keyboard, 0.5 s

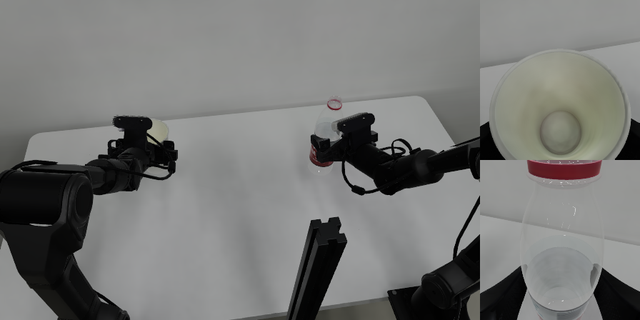R 202 669 637, -40 38 83, 90 0 43, 62. L -203 687 621, 6 56 83, 100 0 -7, 75. Camera 834, 0 77 64, 100 0 0

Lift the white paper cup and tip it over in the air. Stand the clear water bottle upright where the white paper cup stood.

R> a41 w13 q4 x7 L> a15 r16 s22 i3 q4 l4 x1
